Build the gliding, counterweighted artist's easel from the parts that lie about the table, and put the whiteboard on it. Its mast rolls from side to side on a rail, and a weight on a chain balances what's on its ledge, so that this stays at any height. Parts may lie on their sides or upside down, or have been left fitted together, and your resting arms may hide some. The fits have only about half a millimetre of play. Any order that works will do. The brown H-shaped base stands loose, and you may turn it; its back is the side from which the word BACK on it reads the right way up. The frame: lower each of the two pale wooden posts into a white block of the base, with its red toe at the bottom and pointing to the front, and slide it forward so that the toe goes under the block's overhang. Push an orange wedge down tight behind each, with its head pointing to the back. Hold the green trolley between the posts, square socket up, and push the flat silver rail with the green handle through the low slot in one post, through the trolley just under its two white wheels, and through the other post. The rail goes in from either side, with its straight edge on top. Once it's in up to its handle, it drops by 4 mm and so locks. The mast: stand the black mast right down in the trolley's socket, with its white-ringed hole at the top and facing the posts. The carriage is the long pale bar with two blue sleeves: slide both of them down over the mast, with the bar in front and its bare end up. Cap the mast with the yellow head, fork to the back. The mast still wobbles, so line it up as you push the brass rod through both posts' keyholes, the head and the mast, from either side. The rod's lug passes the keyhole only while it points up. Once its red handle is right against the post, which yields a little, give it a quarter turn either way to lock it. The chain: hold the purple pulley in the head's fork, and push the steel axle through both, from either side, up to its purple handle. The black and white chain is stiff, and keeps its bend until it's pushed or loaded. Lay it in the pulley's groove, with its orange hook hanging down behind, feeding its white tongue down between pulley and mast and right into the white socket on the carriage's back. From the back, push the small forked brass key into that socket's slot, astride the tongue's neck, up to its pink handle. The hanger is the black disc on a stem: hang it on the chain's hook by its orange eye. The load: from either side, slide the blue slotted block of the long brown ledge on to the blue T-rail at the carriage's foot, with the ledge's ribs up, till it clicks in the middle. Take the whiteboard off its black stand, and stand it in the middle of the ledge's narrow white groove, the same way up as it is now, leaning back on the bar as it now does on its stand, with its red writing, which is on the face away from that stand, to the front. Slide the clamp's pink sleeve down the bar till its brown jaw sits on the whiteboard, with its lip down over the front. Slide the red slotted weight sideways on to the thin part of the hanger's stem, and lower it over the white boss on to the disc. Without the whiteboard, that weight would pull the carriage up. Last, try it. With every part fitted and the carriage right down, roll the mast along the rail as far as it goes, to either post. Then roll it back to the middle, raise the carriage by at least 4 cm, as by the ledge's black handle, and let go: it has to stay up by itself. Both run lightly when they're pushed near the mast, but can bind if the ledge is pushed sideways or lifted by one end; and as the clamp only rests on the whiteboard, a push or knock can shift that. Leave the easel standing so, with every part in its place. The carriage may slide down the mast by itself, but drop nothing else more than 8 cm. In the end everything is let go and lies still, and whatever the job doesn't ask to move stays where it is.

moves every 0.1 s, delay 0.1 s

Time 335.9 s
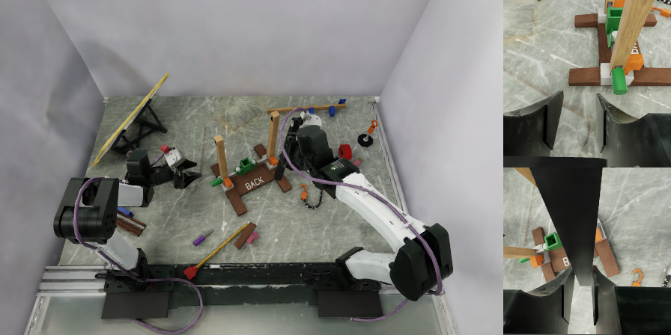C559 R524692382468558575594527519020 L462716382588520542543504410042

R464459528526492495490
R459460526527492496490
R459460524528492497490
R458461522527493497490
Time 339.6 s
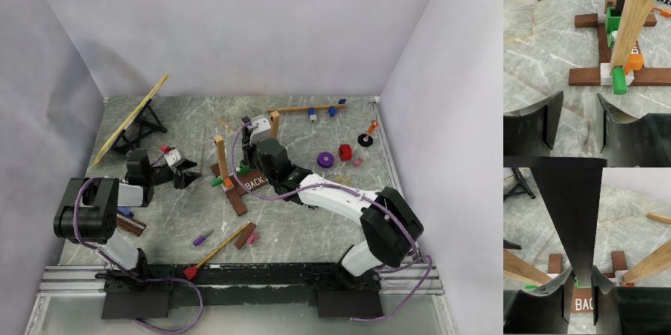C559 R496692388457532584589501546020 L462716382588520542543504410042

R499491502503500503490
R499493501
R500495501
R500496500
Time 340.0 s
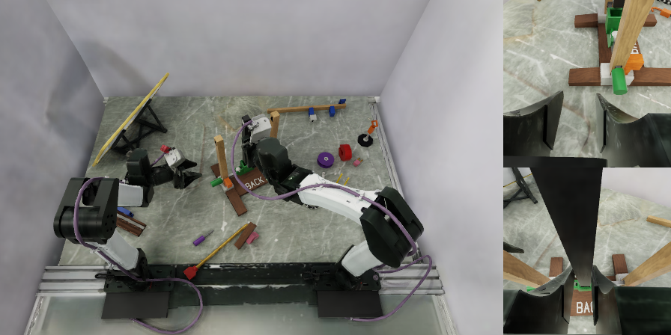C559 R496690389456530585589502546020 L462716382588520542543504410042

R500497500
R501498500
R500498500
R500500500
R501502500500502500490
R501505499
R500507499
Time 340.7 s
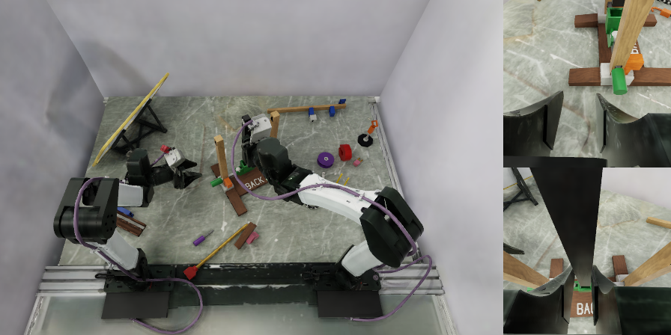C559 R496690389457529585589502545020 L462716382588520542543504410042

R500509499
R500509500499502500490
R500509501
R500508501
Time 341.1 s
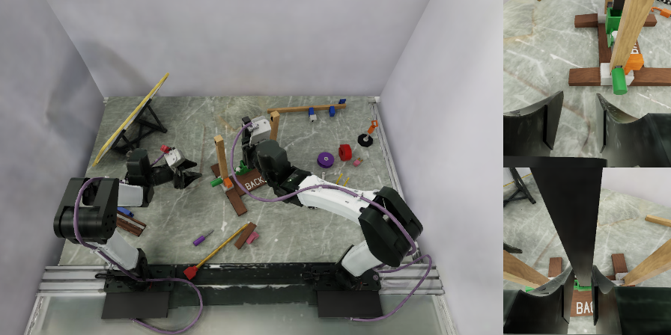C559 R496692388458530586590501544020 L462716382588520542543504410042

R500508501
R500509500
R500509500
R500509500
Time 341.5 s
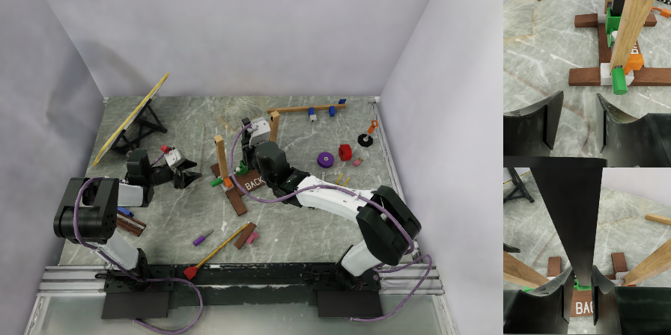C559 R496694388458530586590501544020 L462716382588520542543504410042

R499507500
R499507500
R500506500
R500506500
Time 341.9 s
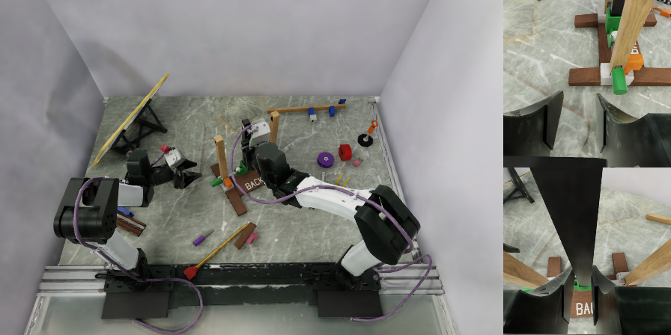C559 R496694389458529586590501544020 L462716382588520542543504410042

R500505500
R500506500
R500506500
R500505500
R501505500
R501505500
R501506500
R501505500
R501505500
R501505500
R501506500
R501505500
R501505500
R500505500
R501505500
R501505500
R500505500
R501505500
R501505500
R501505500
R501505500
R501508500
R500510500
R500513500
R500514500
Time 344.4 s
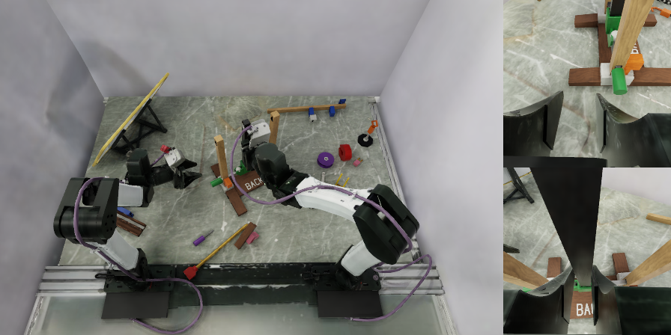C559 R496694389458528586590501543020 L462716382588520542543504410042

R500516499
R500519499497500498490
R500521499496500498490
R500524499495499497490
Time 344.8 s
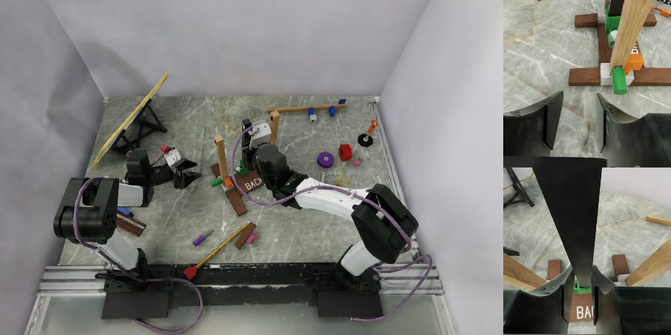C559 R496694389458526587590502543020 L462716382588520542543504410042

R500527498495499497490
R500529498494499496490
R500529497494499496490
R501529496493498495490
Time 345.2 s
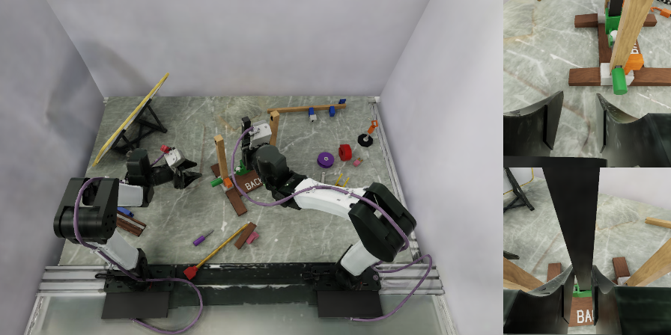C559 R495694390459523588591503542020 L462716382588520542543504410042

R502530495492498495490
R502529495492498494490
R501530495492498494490
R501530494492498494490
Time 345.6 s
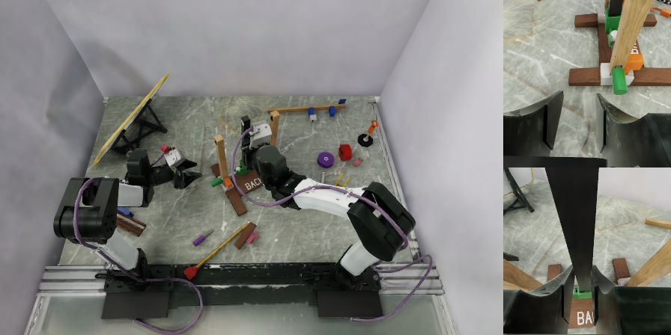C559 R495694390459522588591503541020 L462716382588520542543504410042

R501530495492498494490
R501529495492498494490
R501525494493497495490
R501520494495496495490
R501515494497494496490
R500510493499493496490
R499505492500492497490
R498500492501491498490
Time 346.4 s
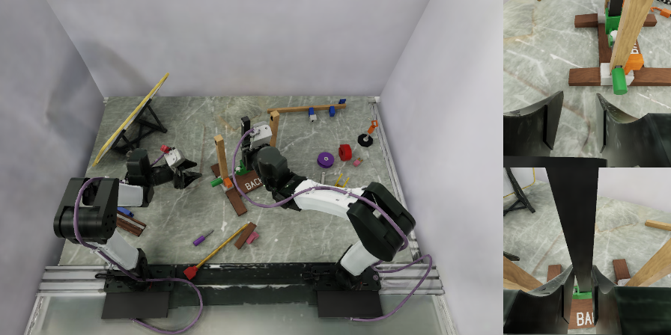C559 R495694390457521588590502543020 L462716382588520542543504410042

R498496493501491498490
R498492493502491499490
R498492494502493500490
R499492495502494500490
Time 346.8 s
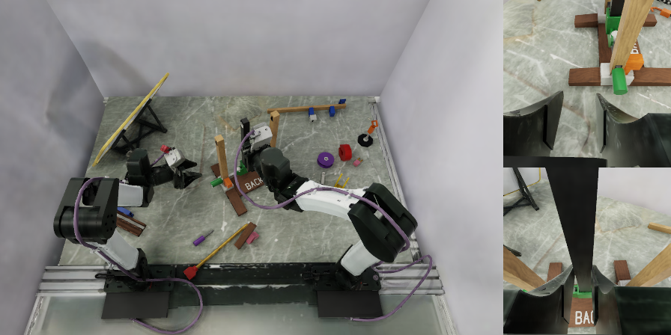C559 R495694389453521586588501548020 L462716382588520542543504410042

R499491497502495500490
R500489498502496501490
R500489498502497501490
R500489498502497501490
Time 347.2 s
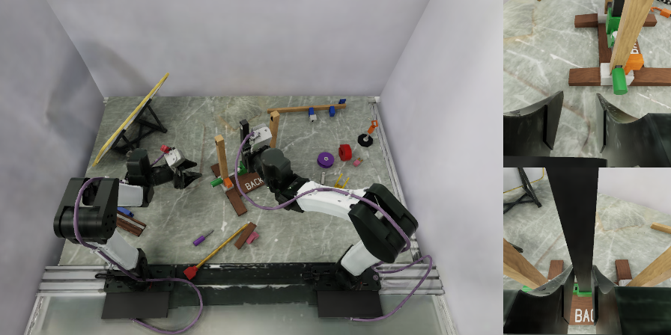C559 R495695388452521585587500549020 L462716382588520542543504410042

R500488498502497501490
R500488498502498501490
R500488498502498501490
R500488498502498501490
R500488498502498501490
R500488498502498501490
R500489499502498501490
R500493499
hold
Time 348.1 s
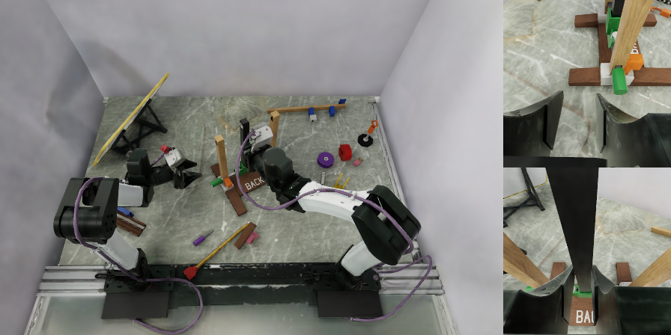C559 R495692387450519585586501551020 L462716382588520542543504410042

hold
R501501501
R502501501
R502501502
R502501501
R501501501
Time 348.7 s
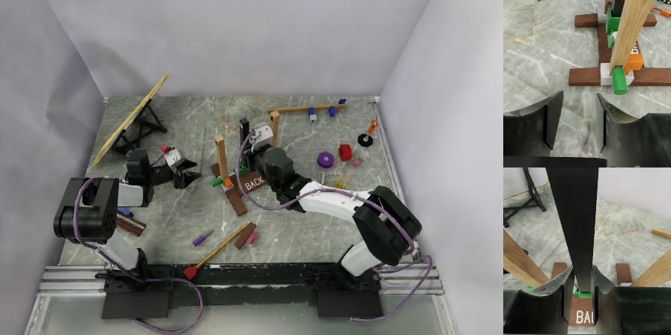C559 R495692387450519584586500551020 L462716382588520542543504410042

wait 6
R501503501
R501504501
R501506500
R501508500
R500510500501500501490
R500509500
R499509501
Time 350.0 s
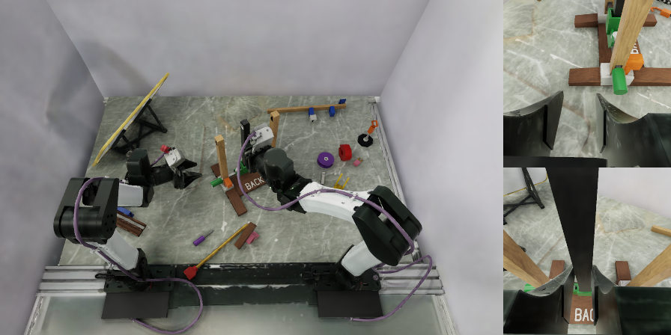C559 R495693387450519584586500551020 L462716382588520542543504410042

R499510501
R499512501
R499513501
R499513501
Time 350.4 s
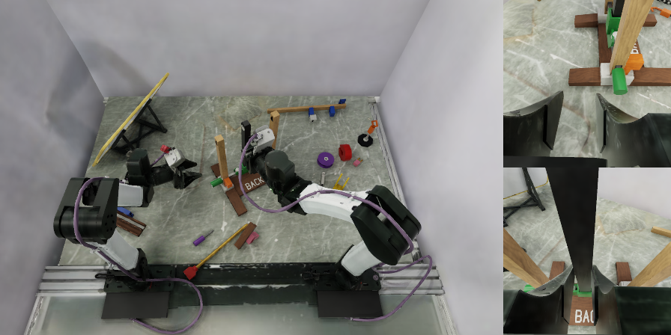C559 R495694387450517585586501551020 L462716382588520542543504410042

R499511501
R499510501
R499509501
R499509501
R499509501
R499509501
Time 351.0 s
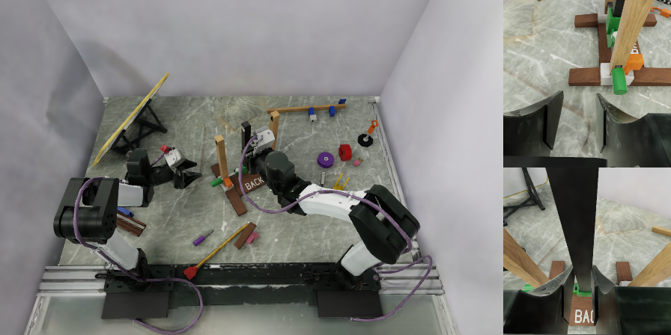C559 R495695387450517585586501551020 L462716382588520542543504410042

R499508501
R499505500
R500503500
hold
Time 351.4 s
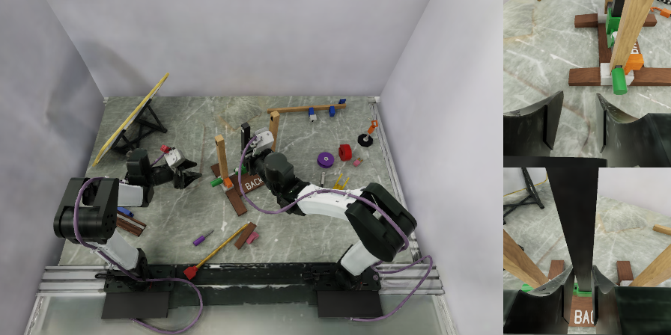C559 R495696387450517585586500551020 L462716382588520542543504410042

hold
R500504500
R500507500
R500507500
R500508500
R500509500
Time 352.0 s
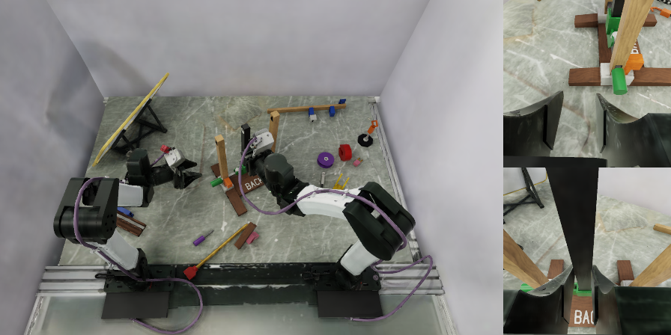C559 R495698387450517585586500551020 L462716382588520542543504410042

R500511500
R500512500
R500508500
R500505500
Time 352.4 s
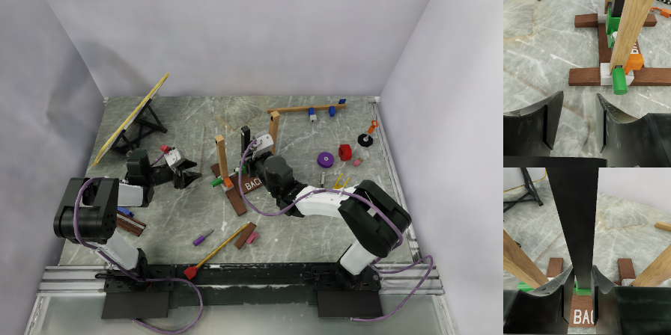C559 R495700387450517585586501551020 L462716382588520542543504410042

R500503499
R500504499
R500504499
R500504499
R500503500
R500504500
R500503500
R500504500
R500504500
R500504500
R500503499
R500503499
R500504500
R500504500
R500504500
R500504499
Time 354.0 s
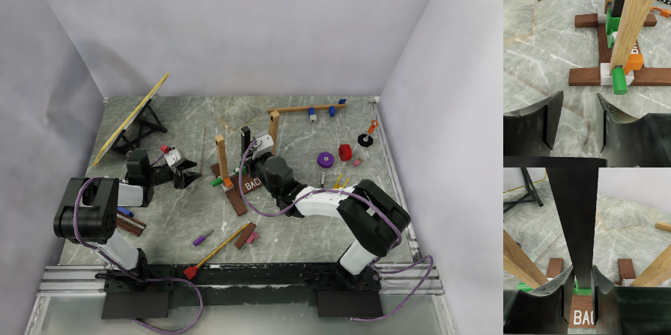C559 R495700387450517585586501551020 L462716382588520542543504410042

R500504499
R500503499
R500503499
R500503500
R500503499
R500503499
R500503499
R500503500
R500501500500500500490
R500499500
hold
hold
R500499499500500500520
R500499500500500500520
R500499500500500500519
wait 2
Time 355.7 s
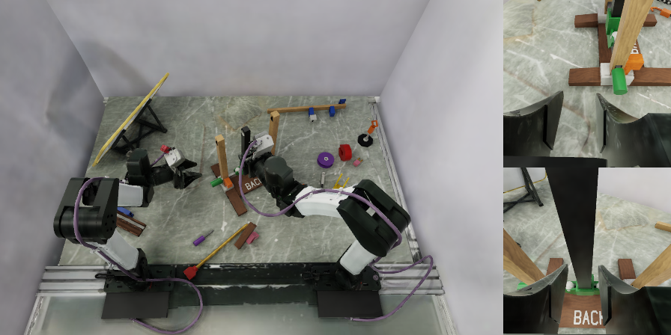C559 R495700387450517585586501551039 L462716382588520542543504410042

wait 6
R507498487
R513496475
R527500472498502498500
R535501476497504497500
R536506485496506496500
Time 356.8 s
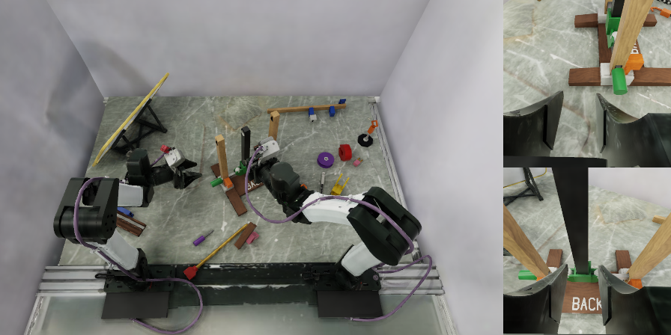C559 R501699381449517585586501551039 L462716382588520542543504410042

R539518497493508493500
R543526509491510491500
R545529516489511490500
R534525511491508492500
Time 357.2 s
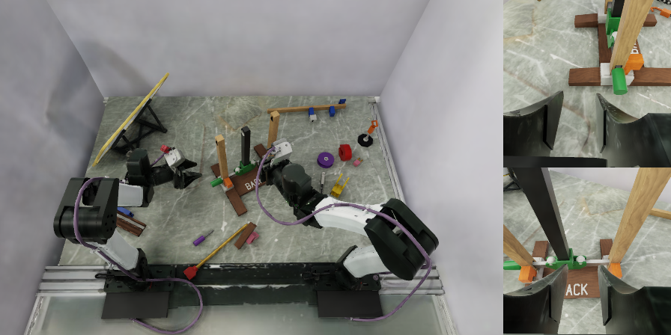C559 R513703384459524588591498542039 L462716382588520542543504410042

R530523512491506493505
R528521515491506494505
R534522522490507493500
R526517519492506494500
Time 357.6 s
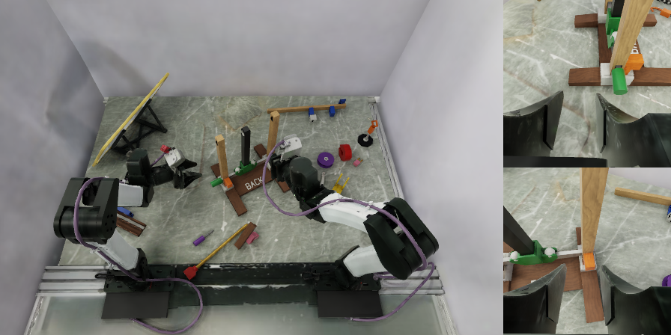C559 R524710389469533589594496534043 L462716382588520542543504410042

R521511524494505496500
R519507528495505498500
R524508535495506498500
R520506529496505498500
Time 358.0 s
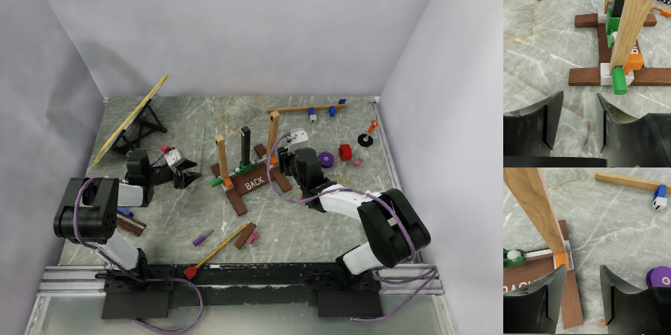C559 R532714397477539589596495527043 L462716382588520542543504410042

R518506529497504499500
R516506530498503499500
R521507537499505499500
R518504531499504499500
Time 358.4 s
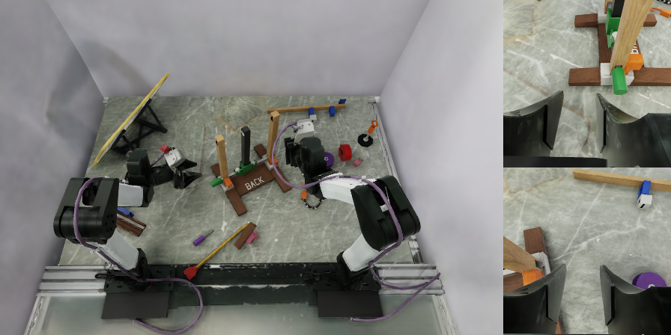C559 R539718407483543589598494521043 L462716382588520542543504410042

R517503532501504500500
R517501534502503501500
R521504540502504501500
R518502533502503501500
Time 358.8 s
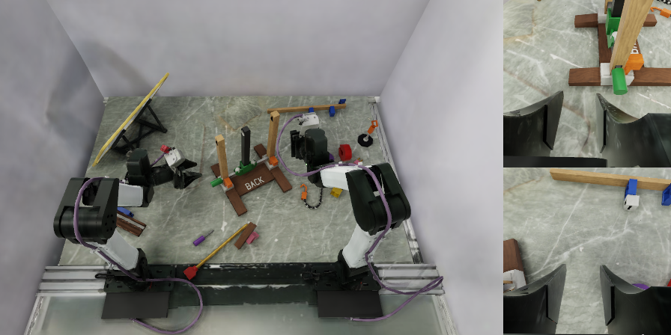C559 R546722416489545588599494516043 L462716382588520542543504410042

R518501533503503501500
R518501534504503501500
R522503540505504501500
R520502533504503500500
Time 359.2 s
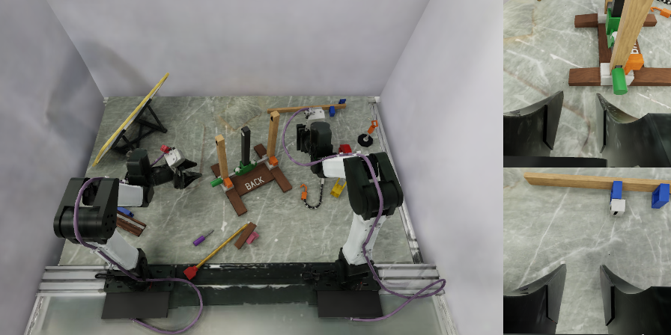C559 R553726425493545589599495511043 L462716382588520542543504410042

R519503530504503500500
R516501529504502500500
R516501531505501501500
R516502528504501500500
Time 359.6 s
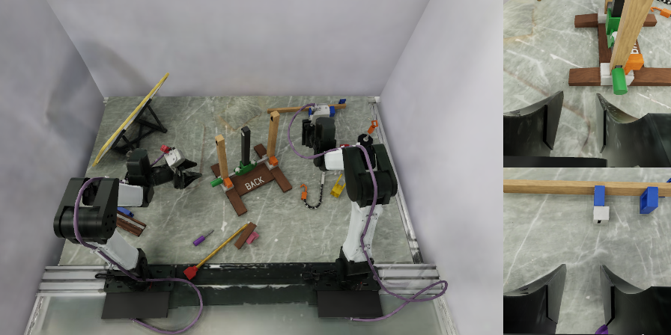C559 R559729433496545589600494507043 L462716382588520542543504410042

R513500522503501500500
R507497520504500500500
R502496519504500500500
R502497517503500500500
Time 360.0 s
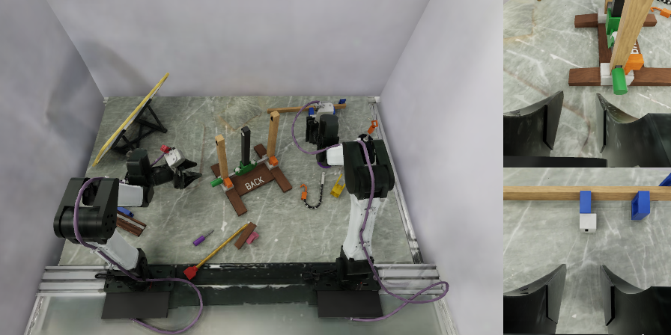C559 R562732437497545590600494506043 L462716382588520542543504410042

R502498516
R503497516
R504498515
R504499515
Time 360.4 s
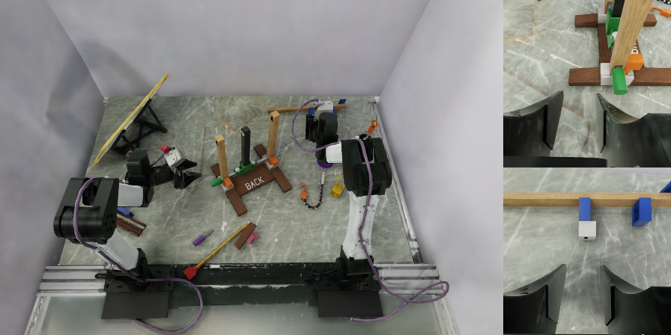C559 R563732440498544590600494505043 L462716382588520542543504410042

R503499511
R502498509
R500497506
R500497506
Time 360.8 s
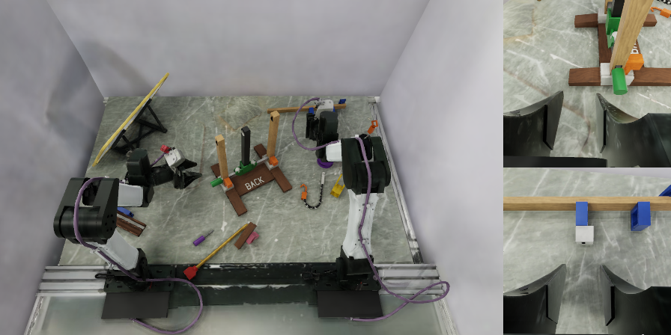C559 R563733442498543590600494505043 L462716382588520542543504410042

R500497506
R500497506
R500497506
R500497506
R501497505
R501499502
hold
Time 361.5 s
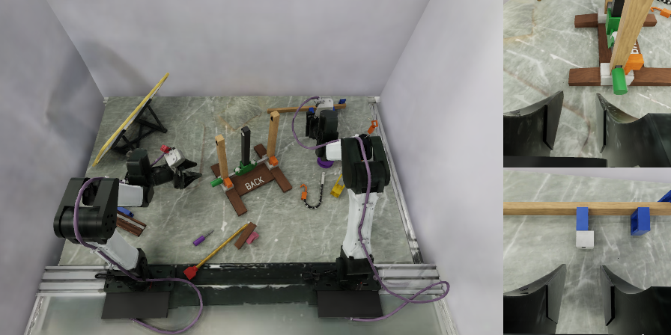C559 R563732443497542591600494506043 L462716382588520542543504410042

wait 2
R501504506
R501507512
R501508517
R501509516
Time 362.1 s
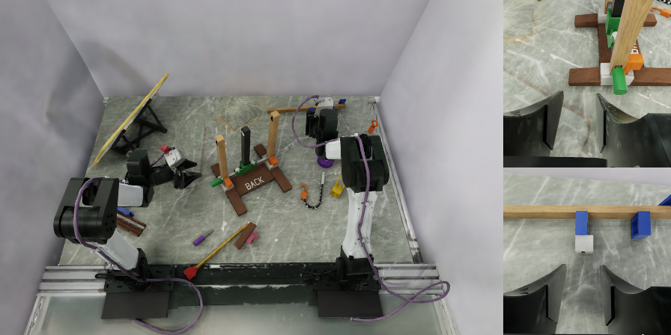C559 R563733447497542591600494505043 L462716382588520542543504410042

R501507509
R501506507
R501505506
R500505508
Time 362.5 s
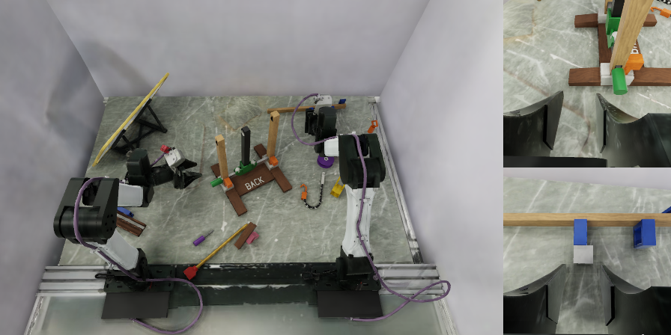C559 R564734450497541591600494505043 L462716382588520542543504410042

R500506507
R500507506
R500507506
R500506505
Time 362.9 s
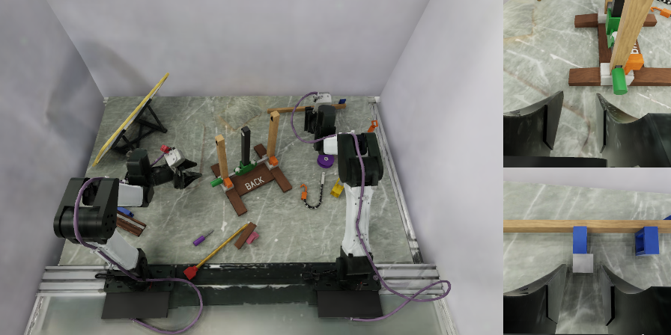C559 R563736453497541591600494505043 L462716382588520542543504410042

R500504502
R500503500
R500503499
R500502499
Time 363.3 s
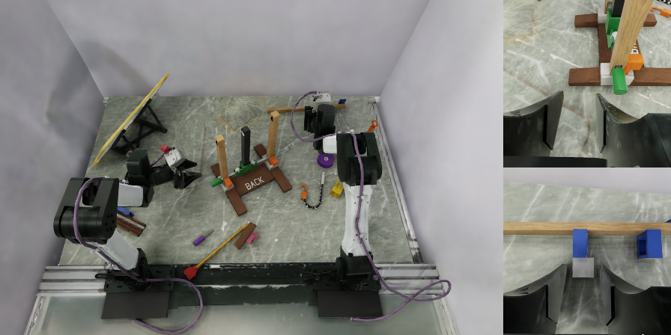C559 R563736454497542591600494506043 L462716382588520542543504410042

R501502499
R500502499
R501502499
R500502499
R500502499
R500502499
R500502499
R500502499
R500502499
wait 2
R500501500499500501460
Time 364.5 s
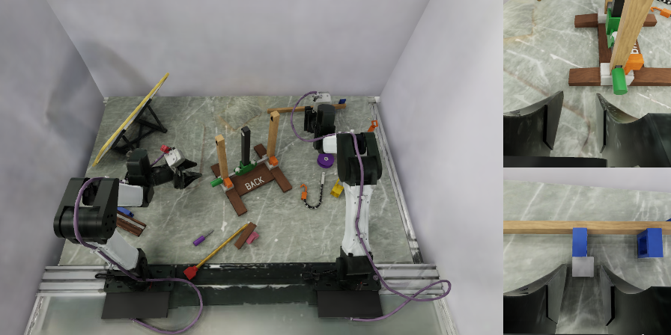C559 R563736454497542591600494506037 L462716382588520542543504410042

R500500500499500501460
R500500500500500500469
R500500500500500500477
R500500499500500501477
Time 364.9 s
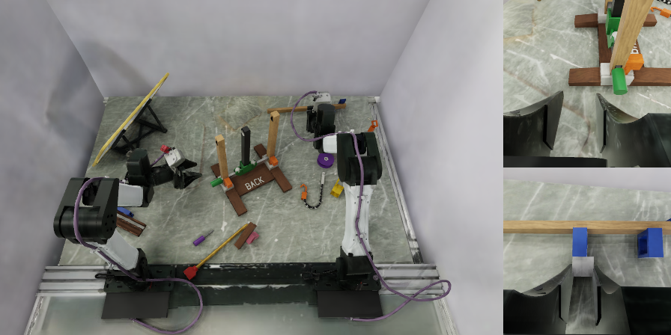C559 R563736454497543590600494506024 L462716382588520542543504410042

R500500499500500501477
R500486497
R500472494
R491453491501498506490
R481435488502497511490
R467419487506494518490
R471430491508495516490
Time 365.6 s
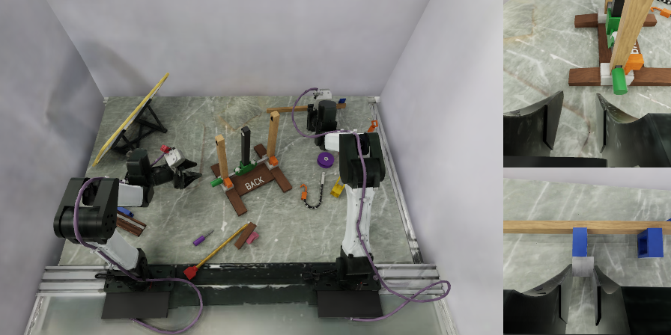C559 R561728451493546589600500507024 L462716382588520542543504410042

R463433489508494520490
R455441483505492523490
R445440476502489527490
R455447479503491522490
